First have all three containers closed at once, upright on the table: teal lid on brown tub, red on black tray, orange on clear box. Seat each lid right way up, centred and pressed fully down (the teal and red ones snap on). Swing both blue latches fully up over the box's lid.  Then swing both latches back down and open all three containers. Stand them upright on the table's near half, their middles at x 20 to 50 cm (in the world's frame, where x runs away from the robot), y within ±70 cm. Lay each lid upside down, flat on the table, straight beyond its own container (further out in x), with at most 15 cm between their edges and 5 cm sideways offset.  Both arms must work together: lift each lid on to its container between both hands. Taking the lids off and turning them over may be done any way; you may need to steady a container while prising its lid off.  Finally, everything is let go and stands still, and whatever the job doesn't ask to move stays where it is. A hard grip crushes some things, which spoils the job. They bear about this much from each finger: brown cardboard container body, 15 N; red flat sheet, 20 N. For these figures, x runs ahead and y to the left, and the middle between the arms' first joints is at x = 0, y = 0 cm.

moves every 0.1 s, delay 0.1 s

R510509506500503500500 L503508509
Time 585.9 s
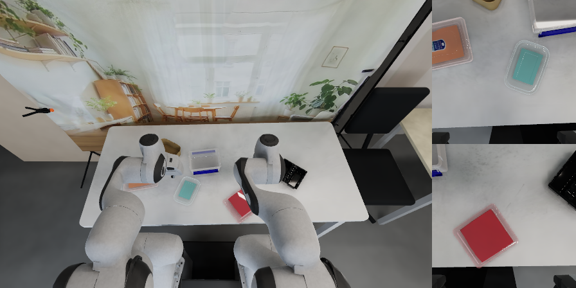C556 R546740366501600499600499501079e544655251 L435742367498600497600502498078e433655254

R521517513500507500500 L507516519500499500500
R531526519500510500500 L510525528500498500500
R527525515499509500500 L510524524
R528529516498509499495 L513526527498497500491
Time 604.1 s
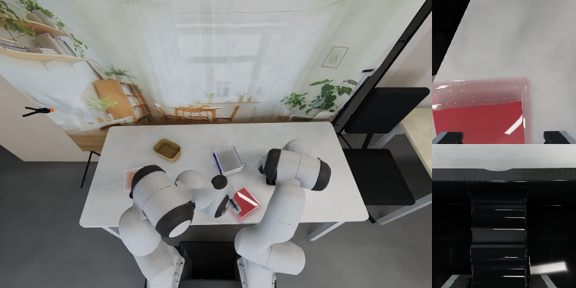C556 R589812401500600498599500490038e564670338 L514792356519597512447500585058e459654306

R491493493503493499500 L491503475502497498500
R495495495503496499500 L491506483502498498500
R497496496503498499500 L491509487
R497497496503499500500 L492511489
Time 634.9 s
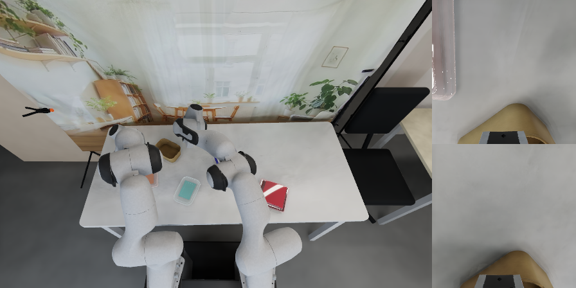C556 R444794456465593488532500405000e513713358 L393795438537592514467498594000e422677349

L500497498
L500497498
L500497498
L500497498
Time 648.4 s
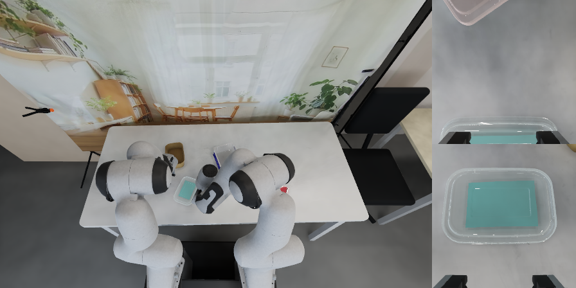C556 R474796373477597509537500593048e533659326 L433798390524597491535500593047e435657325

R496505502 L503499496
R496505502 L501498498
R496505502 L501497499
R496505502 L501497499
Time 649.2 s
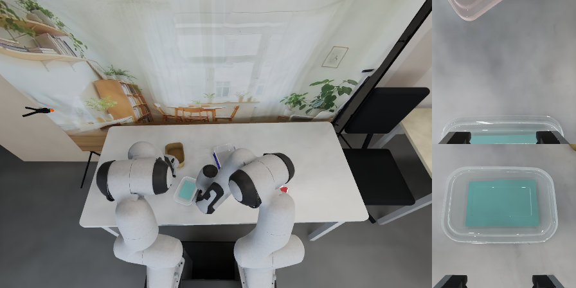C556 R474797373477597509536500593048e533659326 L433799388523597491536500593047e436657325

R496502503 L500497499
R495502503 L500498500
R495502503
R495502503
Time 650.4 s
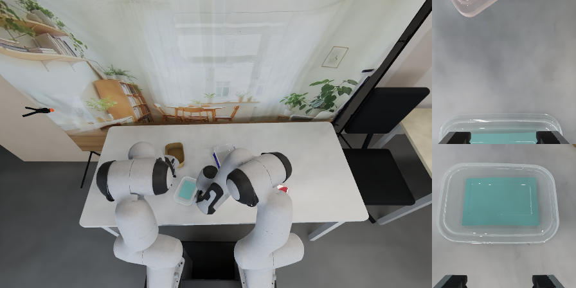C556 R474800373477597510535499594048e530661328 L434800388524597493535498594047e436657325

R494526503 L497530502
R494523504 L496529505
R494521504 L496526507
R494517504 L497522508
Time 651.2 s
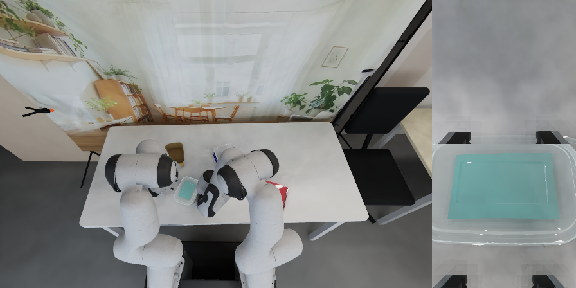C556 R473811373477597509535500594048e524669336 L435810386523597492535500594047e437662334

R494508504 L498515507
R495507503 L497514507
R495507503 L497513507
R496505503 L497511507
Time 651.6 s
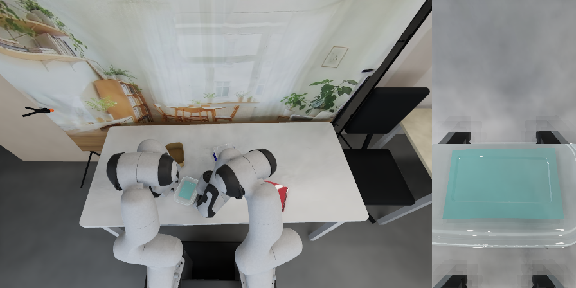C556 R473813373477597509535500594048e522670337 L435812386523597492535500594047e438663336

R496504503 L497510507
R496502504 L498509507
R495502504 L498509506
R495501503 L498509506
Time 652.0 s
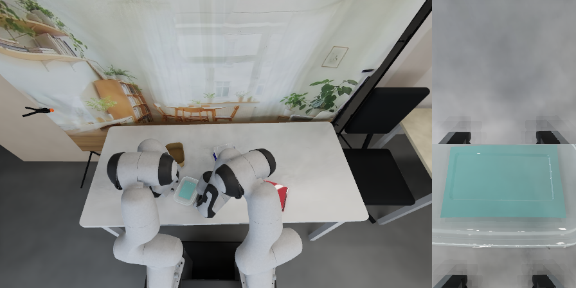C556 R473814373477597509535500594048e522671337 L435813387523597492535500594047e437664337

R496502503 L497508506
R496502503 L497508506
R496502503 L497508506
R496502503 L497508506
R496501503 L498508506
R496501502 L498508505
R497501501 L499506504
R498501501 L499504503
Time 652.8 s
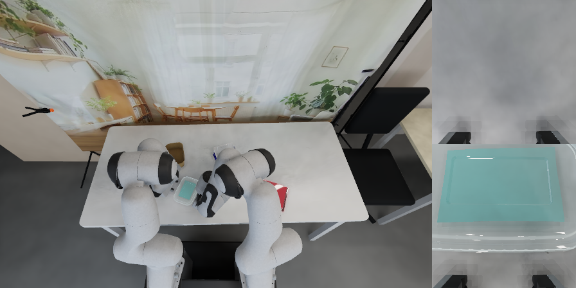C556 R472814374477597509536500593048e522671338 L434814387523597492536500593047e437665338

L500503503
L500502502
L500502502
L500502502
L500502502
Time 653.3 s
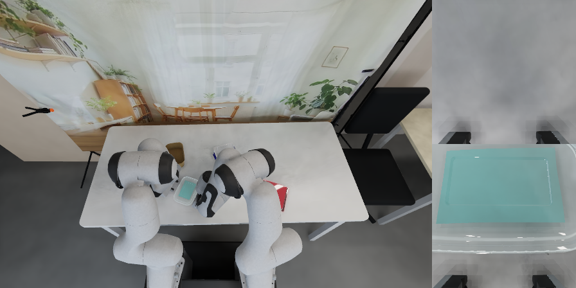C556 R472814374477597509536500593048e521671338 L434814388523597492536500593047e437665338

L500502502
L499502501
hold
hold
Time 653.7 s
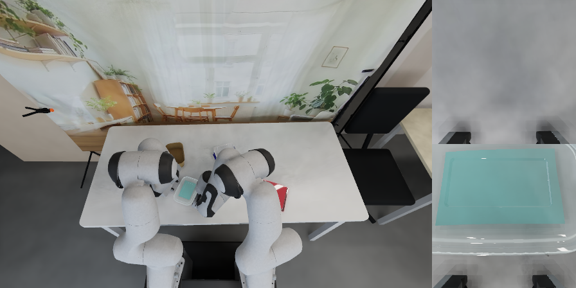C556 R472814374477597509536500593048e521671338 L434815388523597492536499593047e437666339

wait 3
L501499500
R499500500 L502499500
R494500502 L506499498
R491500503 L509499497
R492500503 L509499496
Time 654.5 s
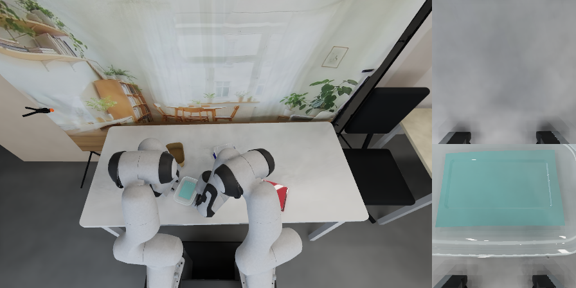C556 R471814374477597509536500593048e521672338 L435815388524597492536499593047e437666339

R492500503 L509499495
R492501503 L508498494
R494501503 L507498494
R493501503 L508498493
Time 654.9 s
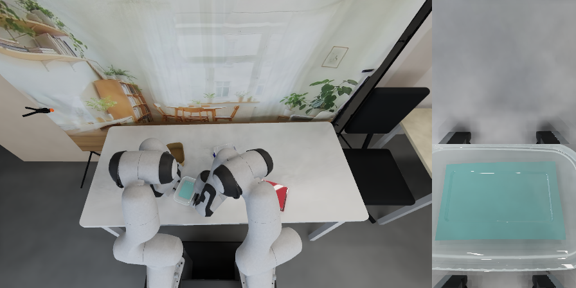C556 R469814375476597510536500593048e520672338 L437815388524597492536499593047e437666339

R491501503 L511498491
R490501503 L512498491
R491501503 L512498490
R491501503 L512498490
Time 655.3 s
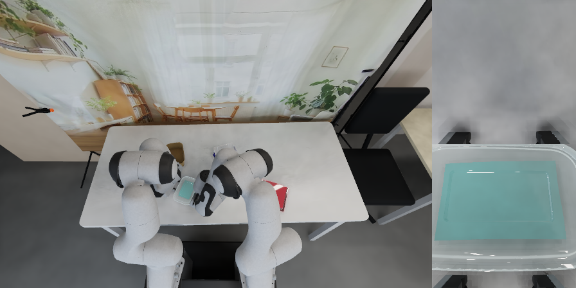C556 R468814376477597509536500593048e520672338 L437815388523597493536498593047e438666339

R491501503 L512498490
R491501503 L512498490
R491501503 L512498490
R491501503 L512498490
R491501503 L513498490
R491501503 L513498490
R491494501 L513491489
R492487499 L513484487
R492471498 L513469486
R492455497 L513453485
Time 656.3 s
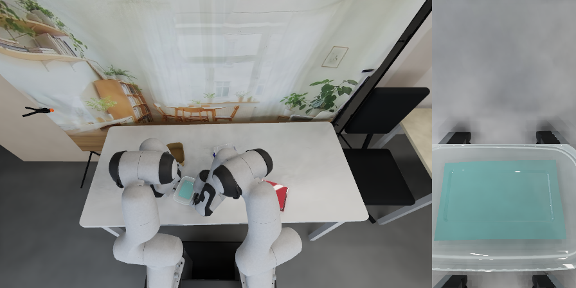C556 R468814376477597509536500593048e521671337 L437814388523597493536498593047e438665337

R493442498 L514443484
R495436497 L516437483497499498500
R496443500 L516444486496499497500
R495452503 L515454488496498497500
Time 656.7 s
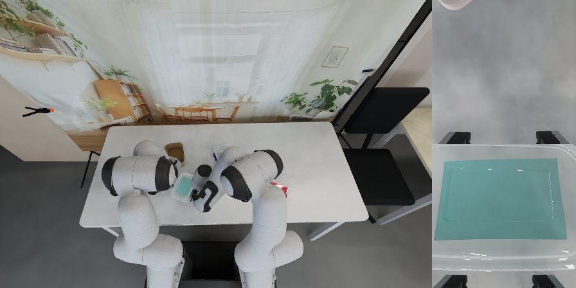C556 R467802376477597508537501593048e527665332 L436802390522598495537496593047e437659328

R491468515501496499500 L511470497495496498500
R488480526501493500500 L506482505495493499500
R484489537500490500500 L502491514494491499500
R480494545499488501500 L498495520494489499500
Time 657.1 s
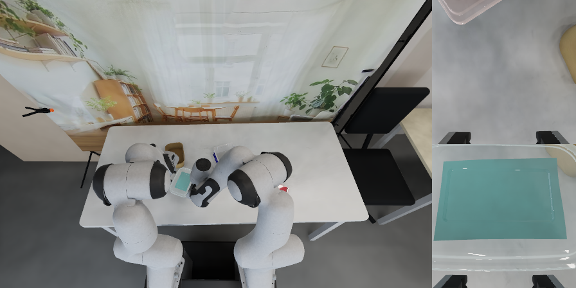C556 R466793381478597509535499594048e532661328 L435793393523597498533495594047e435655321

R479497544498488502500 L497499520494490499500
R476500545498488502500 L495502522494489499500
R475501546498487502500 L495503524493488498500
R475501543498487502500 L496503523493489498500
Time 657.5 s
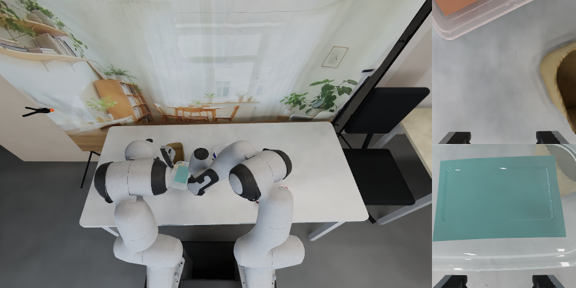C556 R463792393478597507525498597048e533664333 L431792401523597500523494597047e435656325

R474500545498487502500 L495503525494488498500
R474500547498487503500 L495503526494488498500
R475499544498487503500 L496502525494488498500
R474499545498487503500 L496502526495488497500
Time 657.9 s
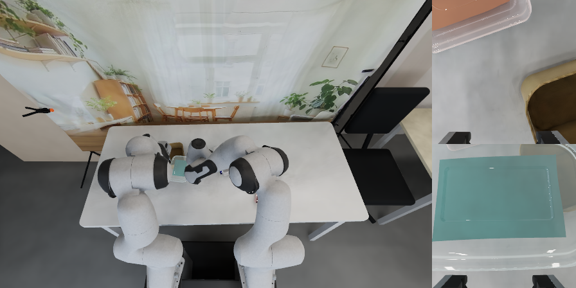C556 R459793406478597504514499599048e534671341 L426792410523597502513495599047e435660330

R474499546498486503500 L496502528495487497500
R474498543498487503500 L497501526495488497500
R473498545498487503500 L496501528495488497500
R473498544498487503500 L496501528495488497500
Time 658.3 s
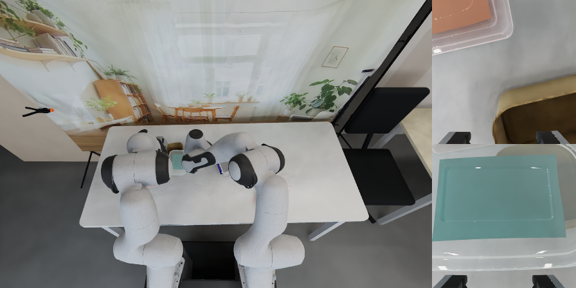C556 R456793418478598502503499600048e534678348 L422793419523597504502495600047e434663335

R473498542499487503500 L497501527495488497500
R476498530499490503500 L500501519496491498500
R477497525499491502500 L501500516496492498500
R479496521498492502500 L502499513496493498500
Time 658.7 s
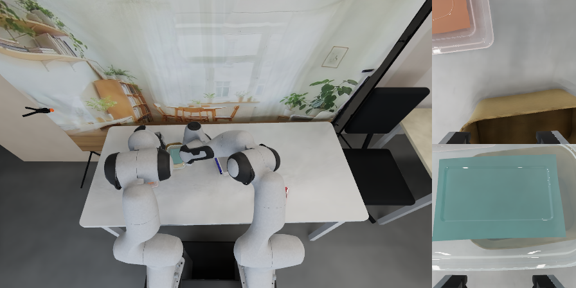C556 R452794429477597500494499600048e532687354 L419793427523597506493496600047e434667340

R479494520498492502500 L503498512496493498500
R480493518498493503500 L504498511496493497500
R481493515499494503500 L505498509496494497500
R482493513499494503500 L506498508496495497500
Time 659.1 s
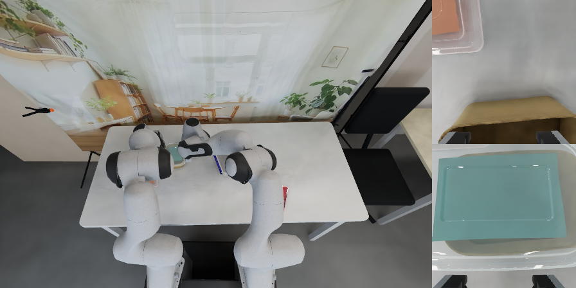C556 R450795435478598498489500599048e531692356 L417794431523597507488496599047e433669342

R483493511499494503500 L506497507496495498500
R483493510499494502500 L506497506496495498500
R483492510499495502500 L507497506496495498500
R484492507499495502500 L507497504496496498500
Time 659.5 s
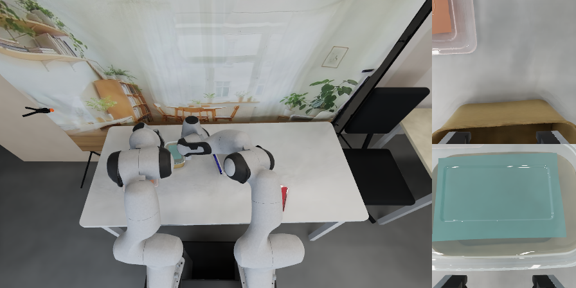C556 R449795438478598497486499599048e530695358 L416794433523597508485496599047e433670344

R485492505498496503500 L508497502496497497500
R486491502498496503500 L509496501496497497500
R487491501499497503500 L510496500496498497500
R487490500499497503500 L510496499496498498500
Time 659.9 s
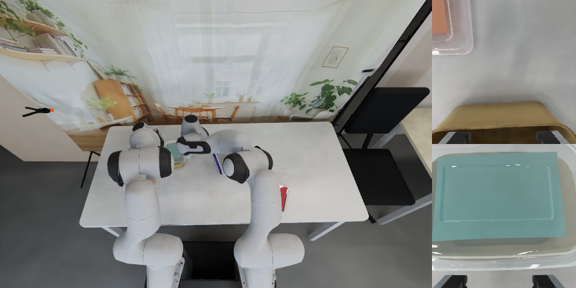C556 R448795440478598497485500599048e529697358 L415794435523597508483496599047e433671344

R487490499499497503500 L510496498496498498500
R487490499499497503500 L510496498496498498500
R487490499499497503500 L510496498496498498500
R487490499499497503500 L510496498496498498500
R485493499499497503500 L511502499496497498500
R483498499498497503500 L511508500496498498500
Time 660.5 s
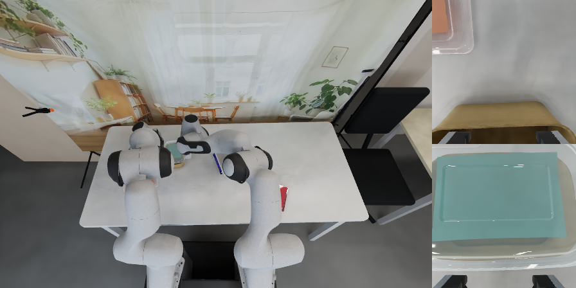C556 R448795440478598497484500599048e529697359 L415794435524597508482497598047e433671345

R483502499498497503500 L512512500496498498500
R484504499498498503500 L512513501497499498500
R484505499499498503500 L512512501497499498500
R485504499 L513511502
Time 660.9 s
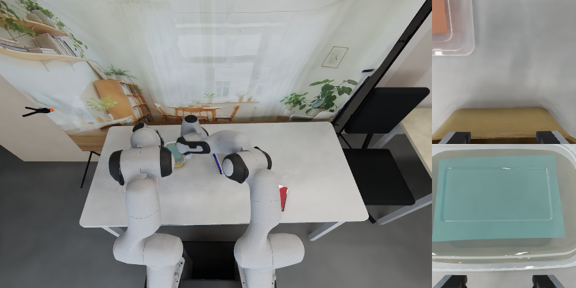C556 R448798440478597495483501598048e528699359 L415797434523597506481498598047e433673346

R485504499 L513510502
R485504500 L513510502
R486504500 L514510503
R486506500 L514511503
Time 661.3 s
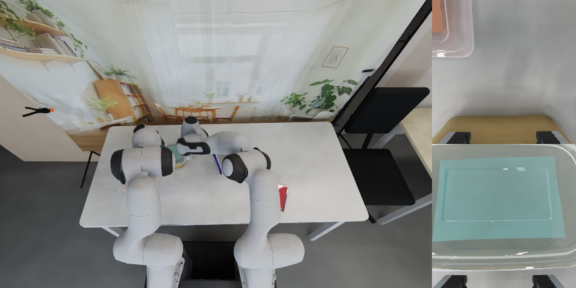C556 R448801440478597494482502598048e528701360 L414801434524597505481500598047e433674348

R485504499 L514508503
R485503499 L514506503
R486494499 L514497503
R486485499 L513488503
R486468499 L513471502
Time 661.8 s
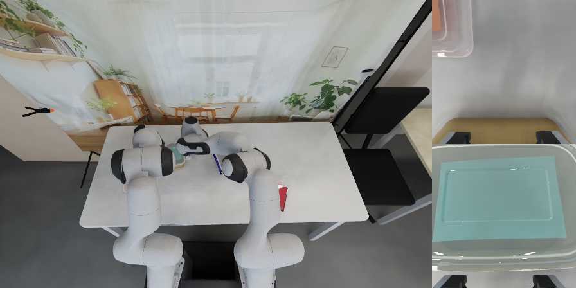C556 R448801441478597495482501598048e528702360 L415802434524597505480500598047e433675348

R486452498 L513455501
R486455495 L514458499
R487463492 L515466496
R489476490498499502500 L516479493
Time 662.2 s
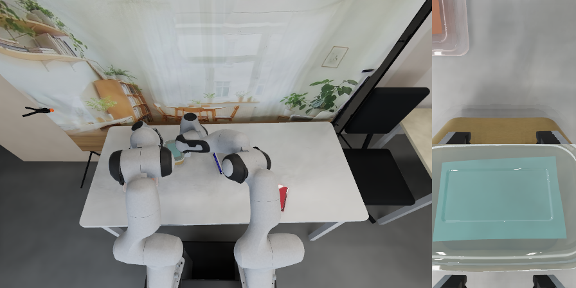C556 R447793443478598497482499598048e528699359 L414794437524597507480498598047e433672346

R490486489497500503500 L517488491
R489490488497500503500 L517492491
R489491488497500503500 L516492491
R489491488497500503500 L516492491
R489491488497500503500 L516492491
R494492485497500503500 L520492487
R499493481497500503500 L523492484
R509493471498501503500 L533491474498501500500
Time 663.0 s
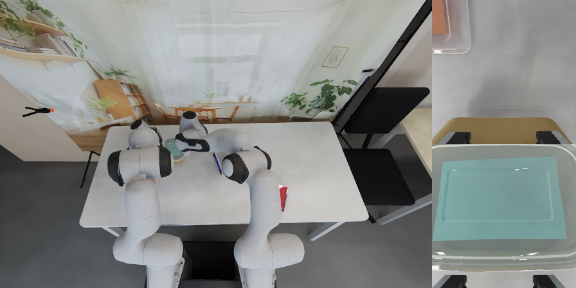C556 R447792443479598497481499598048e528697358 L414793436525597507481498598047e433671345

R517491462498502504500 L541490466
R515488465499502504500 L538488469
R519486461499502504500 L542488465499501500500
R521484458499502503500 L544488462
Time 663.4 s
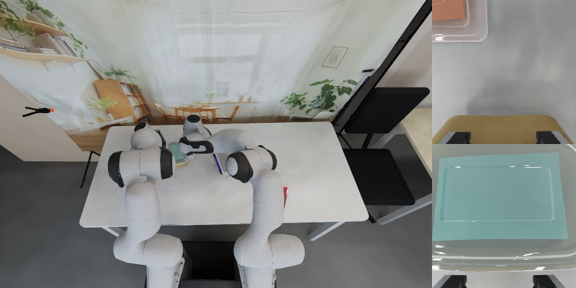C556 R453794437479598496482500598048e533693357 L420793431525597505482499598047e435668342

R523485454499502503500 L546489459499502500500
R526485451500503503500 L549490456
R527485450500503503500 L550490455
R528485450500503503500 L551490454500502499500
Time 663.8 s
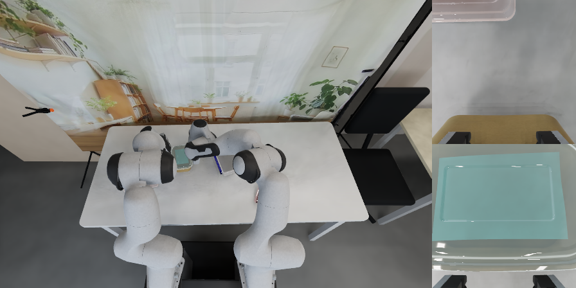C556 R460793430478597495483501599048e538686354 L427792424524597504483500599047e437665337

R528485449500503503500 L551490454
R528485449500502502500 L551491453
R528486450501502502500 L551491454500501499500
R528487450 L551491454
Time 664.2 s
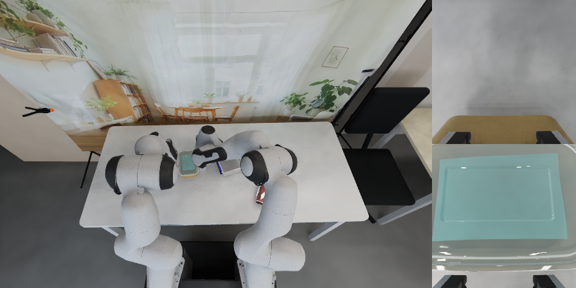C556 R472793417478597495486501599048e545676347 L439792412524597504485500599047e439660330

R528488450501502502500 L552490454500502499500
R528488451 L551490454
R528489451 L551490454
R527490451501502502500 L551490454501501499500
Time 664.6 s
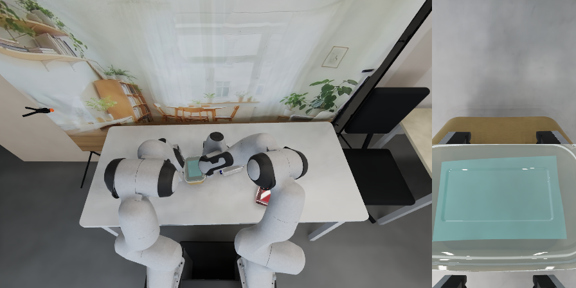C556 R481792408477597496488501599048e549669341 L448792403524597503487500599047e441657325

R527491451 L551490455501502500500
R527494451 L551492455
R528497452502502501500 L551494455
R524499456 L547495459500501499500
